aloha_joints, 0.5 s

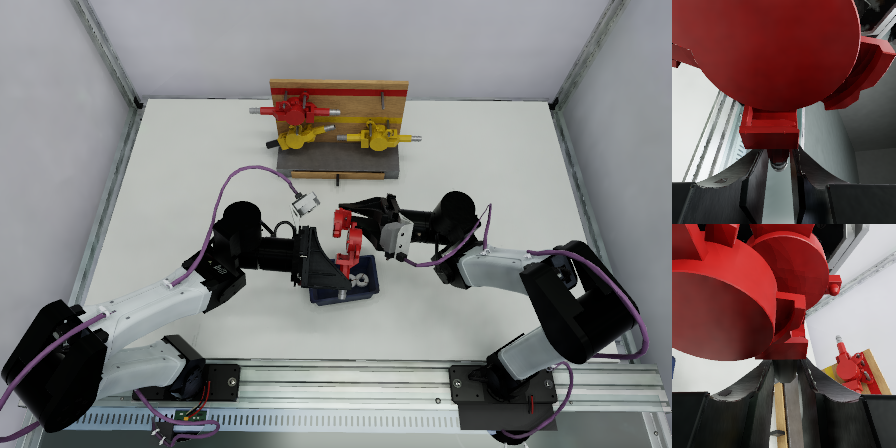R joints 31 87 31 67 -56 -42, 261 3 217, 5 99 9, 63 -10 77, 17. L joints -39 65 28 27 52 -57, 129 4 213, -3 -99 -11, -43 -8 90, 17. Camera -174 16 938, 50 0 -87, 1 -100 0
[-0.683, 1.127, 0.493, 0.464, 0.914, -0.989, 0.19, 0.546, 1.520, 0.535, 1.162, -0.973, -0.733, 0.19]

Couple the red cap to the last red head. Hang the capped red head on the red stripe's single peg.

[-0.667, 1.126, 0.521, 0.498, 0.940, -0.970, 0.00, 0.546, 1.498, 0.532, 1.150, -0.969, -0.733, 0.00]
